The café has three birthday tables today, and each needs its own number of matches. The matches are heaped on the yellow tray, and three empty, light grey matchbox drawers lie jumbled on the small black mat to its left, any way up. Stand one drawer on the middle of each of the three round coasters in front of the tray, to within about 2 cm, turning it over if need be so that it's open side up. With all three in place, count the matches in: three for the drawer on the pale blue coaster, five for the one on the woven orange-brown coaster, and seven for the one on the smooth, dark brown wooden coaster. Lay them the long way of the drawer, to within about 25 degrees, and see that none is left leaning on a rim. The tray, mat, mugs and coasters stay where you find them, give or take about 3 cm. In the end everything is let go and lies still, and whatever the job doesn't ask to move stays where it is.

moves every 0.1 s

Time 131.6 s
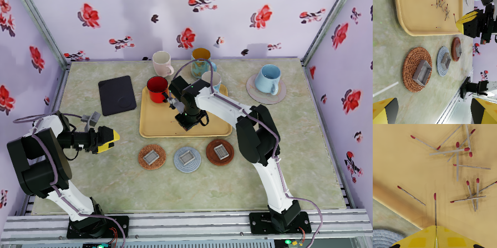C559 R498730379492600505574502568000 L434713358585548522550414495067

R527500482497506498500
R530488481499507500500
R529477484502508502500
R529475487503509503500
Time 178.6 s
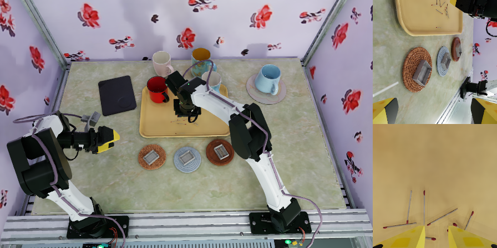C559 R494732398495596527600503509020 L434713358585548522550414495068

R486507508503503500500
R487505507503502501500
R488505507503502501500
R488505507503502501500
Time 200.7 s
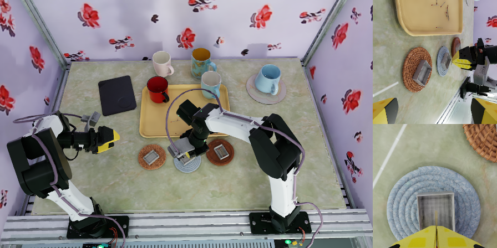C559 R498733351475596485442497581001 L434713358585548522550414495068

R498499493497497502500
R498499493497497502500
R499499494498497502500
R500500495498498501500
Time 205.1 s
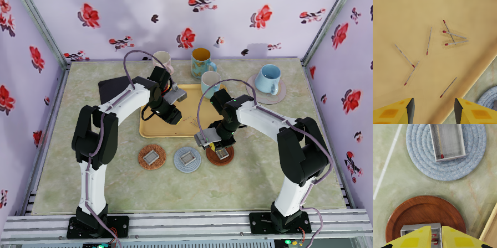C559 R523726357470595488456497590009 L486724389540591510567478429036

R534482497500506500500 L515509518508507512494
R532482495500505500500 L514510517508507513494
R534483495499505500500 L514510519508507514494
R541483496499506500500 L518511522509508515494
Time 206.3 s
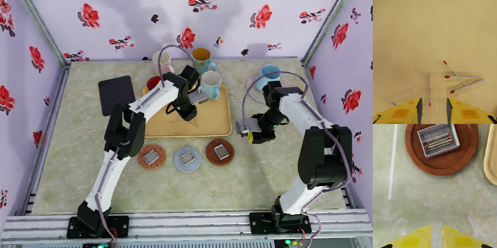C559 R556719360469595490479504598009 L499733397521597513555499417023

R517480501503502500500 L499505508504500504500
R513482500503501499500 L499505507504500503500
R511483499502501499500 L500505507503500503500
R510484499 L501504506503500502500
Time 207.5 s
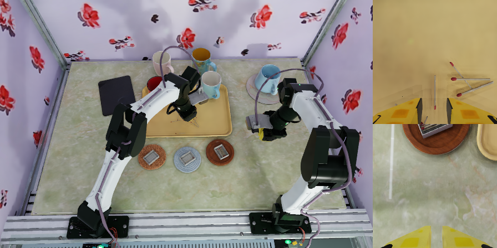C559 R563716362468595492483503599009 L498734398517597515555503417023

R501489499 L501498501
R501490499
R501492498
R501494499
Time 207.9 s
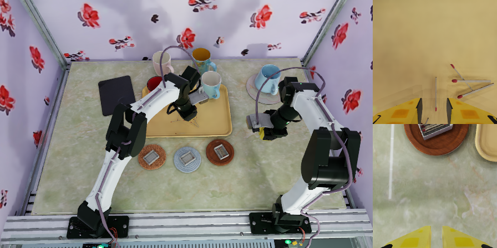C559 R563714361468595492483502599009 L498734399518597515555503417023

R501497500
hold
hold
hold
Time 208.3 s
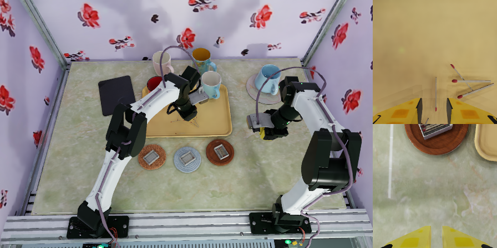C559 R564713361469595493483502599009 L498734399518597515555503417023

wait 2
L497505500499500501500
L495510500498499502500
L495514499497499502500
L495517499496499502500
L494522498495499503500
L494524497495499503500
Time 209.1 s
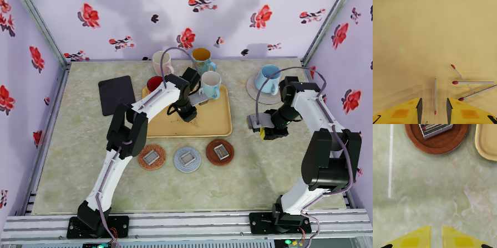C559 R564713361469595493483502599009 L498737398517598514555502417023

L495519498496499503500
L496512499497499502500
L496509499
L496508500
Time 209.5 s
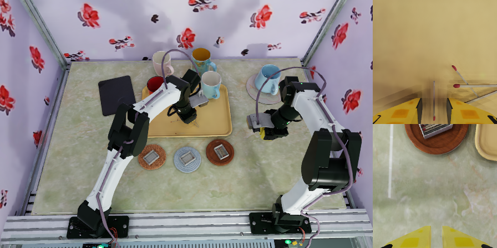C559 R564713361469595493483502599009 L498739398516598512555501417023

L496508500
L496508500
L497506499498499501478
L498505499498500501478
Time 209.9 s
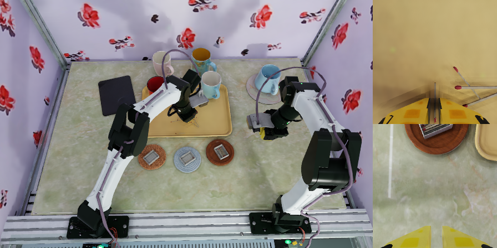C559 R564713361469595493483502599009 L498739398516598512555502417008

L498504498499500501493
L499503498
L499495499500500500500
L499487500502500499500
L500479497503500498500
L500470494504500497500
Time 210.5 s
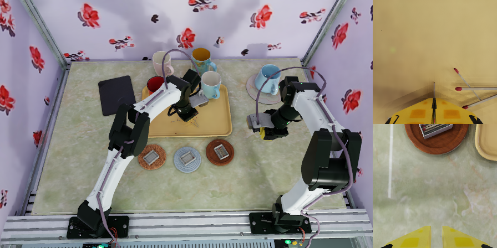C559 R564713361469595493483502599009 L498739399516598513555502417000

L497469489503500498500
L495468487502500498500
L495468489503500498500
L497468490503500498500
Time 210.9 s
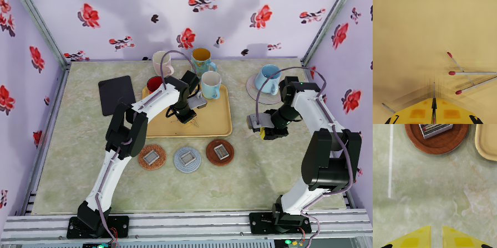C559 R564713361469595493483502599009 L496739396515598511555501417001

L497469490503500498500
L498469491503500498500
L498470489503500498500
L498470489503500498500
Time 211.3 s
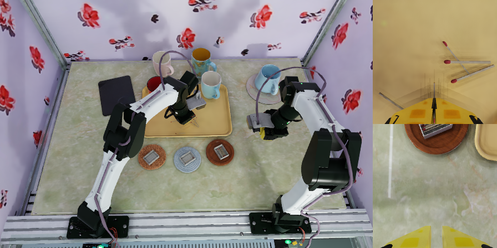C559 R564713361469595493483502599009 L495737393514599510555500417001

L499471491503500498500
L501472494503500497500
L502473496503500497500
L501473496503500497500
L501473496504500497500
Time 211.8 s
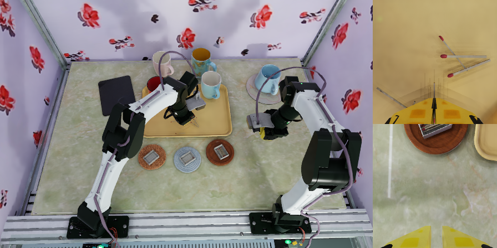C559 R564713361469595493483501599009 L494737392514599510555500417001

L501473496503500497500
L502475497503500497500
L503481499503500498500
L502490498
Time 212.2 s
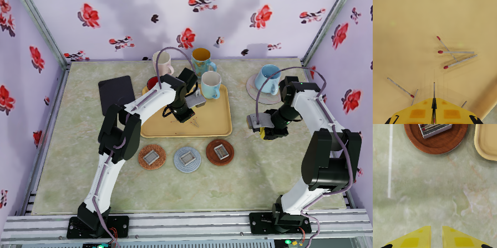C559 R564713361469595493483501599009 L495730392516598513555502416001

L501498498
L499503498
L498503499
L498503500
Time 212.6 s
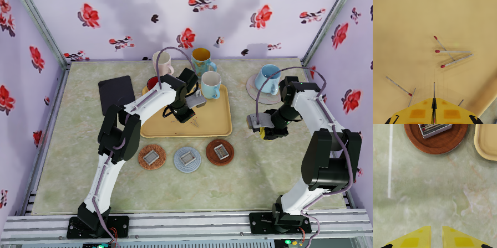C559 R564713361469595493483501599009 L495730391516598513555502417001

hold
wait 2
L491501493501498498500
L482500485503496497500
L476496478506495495500
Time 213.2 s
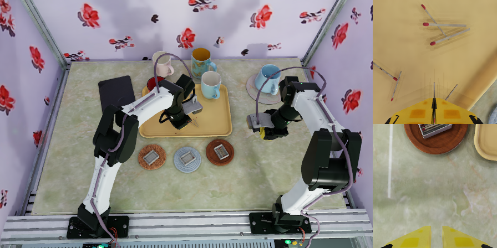C559 R564713361469595493483501599009 L490733383513599508556499417001

L480488483511495491500
L481485488514494489500
L489488499512495490500
L489491498511495490500
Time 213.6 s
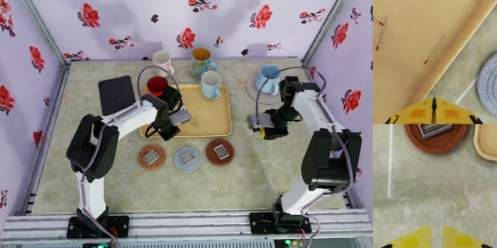C559 R564713361469595493483501599009 L481730374517597515560502420001

L487494495511495490500
L479496484510494490500
L487491492510495490500
L489489495511495490500
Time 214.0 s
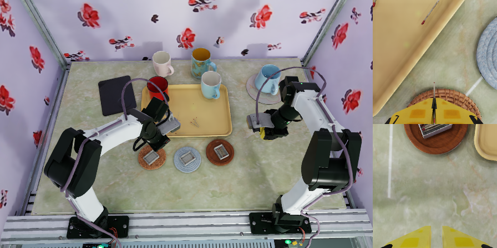C559 R564713361469595493483501599009 L473730365521595522564504423001

L489491494511495489500
L485494488509495490500
L487493490509496491500
L497492501508498492500
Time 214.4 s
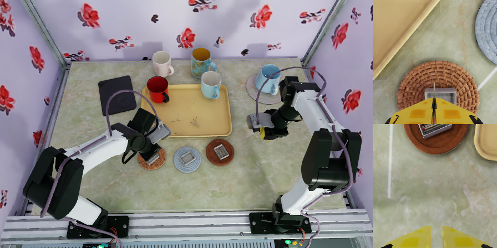C559 R564713361469595493483501599009 L466730357524593529567505426001

L500497503505498494500
L500502504503498495500
L498505501502498496500
L498503501502499496500
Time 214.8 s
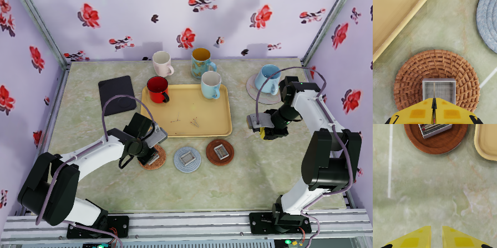C559 R564713361469595493483501599009 L463732355524593529569505427001

L500500503502499495500
L501500505503499495500
L501501504503499496500
L501501503502500496500
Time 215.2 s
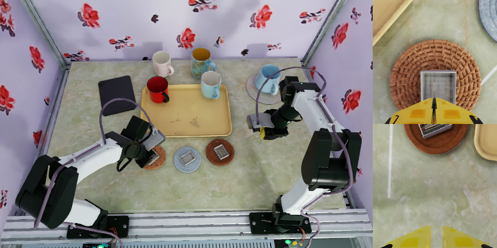C559 R564713361469595493483501599009 L462733353524593528569504428001

L502500504502499496500
L503498506503500496500
L504497507503500496500
L505496509503500496500
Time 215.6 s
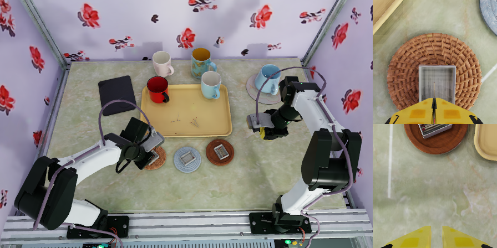C559 R564713361469595493483501599009 L461734352524593528570503428001

L505496509503500496500
L505496509503500496500
L505496509503500496500
L505497508503500497500
L504498506502500498500
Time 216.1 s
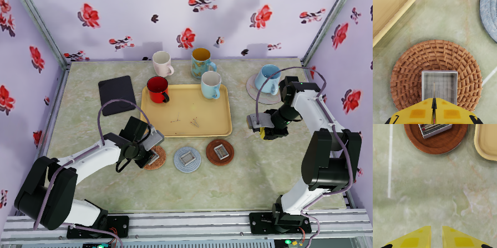C559 R564713361469595493483501599009 L462733354527592530570503429001

L503499503
L501500502
hold
hold
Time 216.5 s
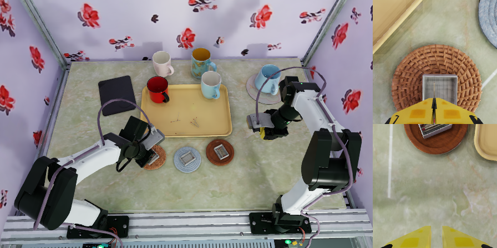C559 R564713361469595493483501599009 L462733354528591531570503429001

hold
L500505500499501501500
L500508500497502502500
L498510498497502503500
L496510496497501503500
L497505498
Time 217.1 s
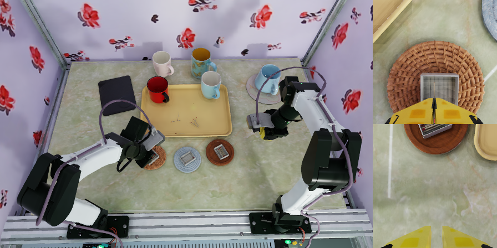C559 R564713361469595493483501599009 L462735354527592528570502429001

L497504498
L498504498
L498504498
L498504498499502502514
L498504498499502502509
L499494500502502500506
L500484503506501498500
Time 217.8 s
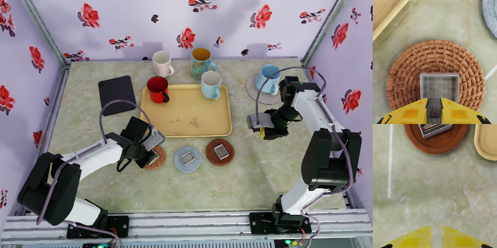C559 R564713361469595493483501599009 L462735354526592528569502428009

L508479515508496496500
L516476527510491495500
L515481525508491496500
L519485534507487497500
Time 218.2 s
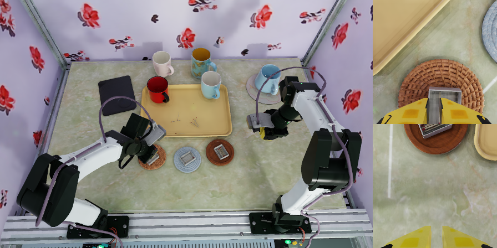C559 R564713361469595493483501599009 L464731358528590534572503431009

L520492538505484498500
L522494541504482498500
L523493544505480497500
L523491545505479497500
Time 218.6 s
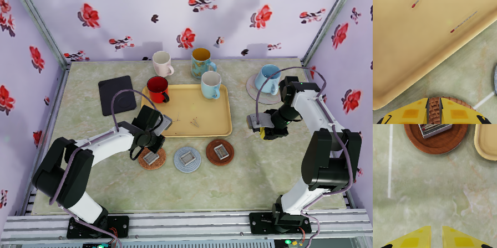C559 R564713361469595493483501599009 L471731369524589539582503443009

L522491543505479497500
L522492543505479497512
L522493543505478497512
L521494541505479498507
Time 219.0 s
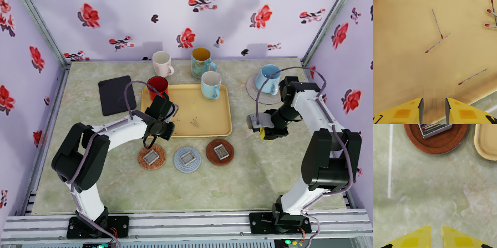C559 R564713361469595493483501599009 L477731381520588544590502456020

L520494539504479498500
L517495534503480499500
L514497530502481500500
L510499522501484501500
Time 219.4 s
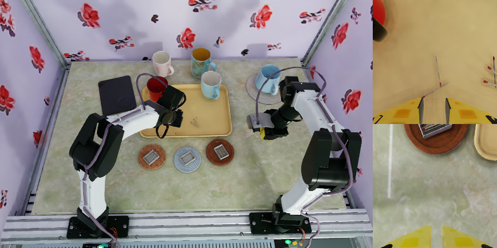C559 R564713361469595493483501599009 L484729394515585550596500472020

L504501511500488502500
L502505507499490503500
L501508506498491503500
L503509507498492503500
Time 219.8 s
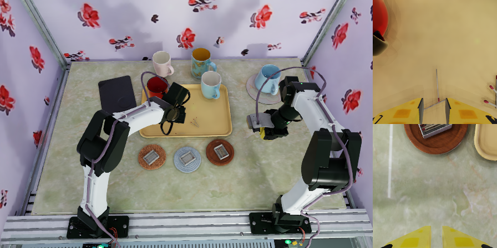C559 R564713361469595493483501599009 L486730398511585551598499480020

L503509505499493504500
L502508504499494504500
L503506504499494504500
L503506504499494503500
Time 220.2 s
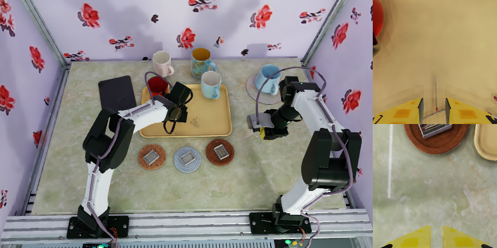C559 R564713361469595493483501599009 L487733400508586550599500485020

L502506504499494503500
L501505501500495503500
L500503500500496504500
L500501499500497504500
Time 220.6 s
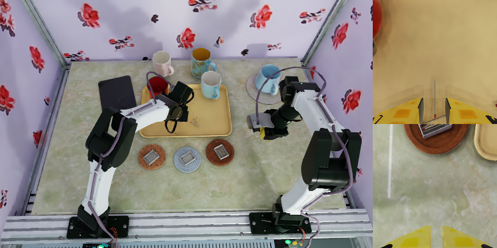C559 R564713361469595493483501599009 L487735401507587549599500487020

L500501499500497503500
L500501499500497503500
L500501499500498503500
L500501499500498503500
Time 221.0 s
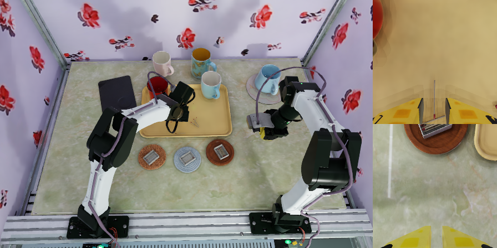C559 R564713361469595493483501599009 L488735401505587549599501488020

hold
hold
hold
hold
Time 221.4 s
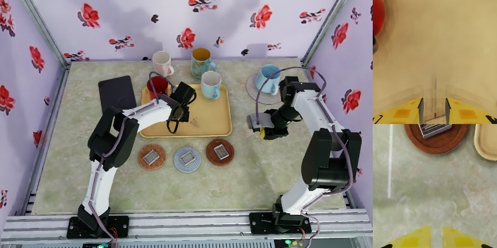C559 R564713361469595493483501599009 L487735401503587549599503489020

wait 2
L501503500500501500500
L502507500499502501500
L502510499
L501512499498502502500
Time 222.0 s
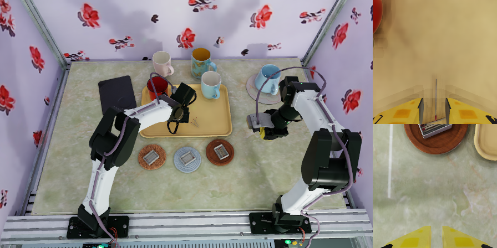C559 R564713361469595493483501599009 L487737401502588548599504489020

L501512498498502502500
L501512498498502502500
L501508498
L500506498
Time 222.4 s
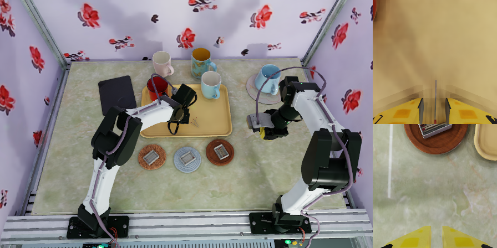C559 R564713361469595493483501599009 L487739401501588547599505489020

L500506498
L500506498
L500506498
L500506497
L500506497499502501480
L500506497499502501480
L499505498499501501494
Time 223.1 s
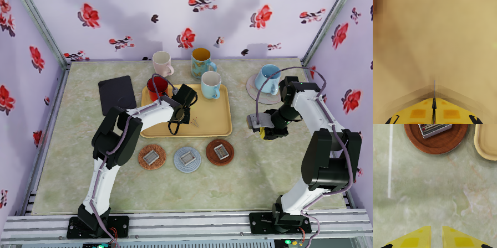C559 R564713361469595493483501599009 L488739401501588548599505488000

L498504498
L499498499500500499500
L499492500501500499500
L500484501503500497500
L501475503504500496500
L493469501505500497500
L484463499505500497500
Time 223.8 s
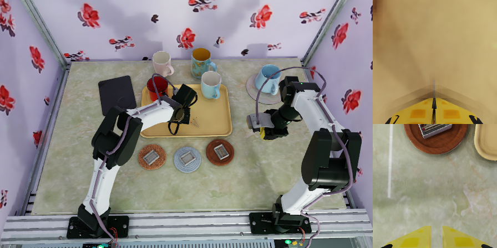C559 R564713361469595493483501599009 L487739400501588547599506487000

L485464499505499497500
L491464502506499496500
L495468505506499495500
L496472504505499496500
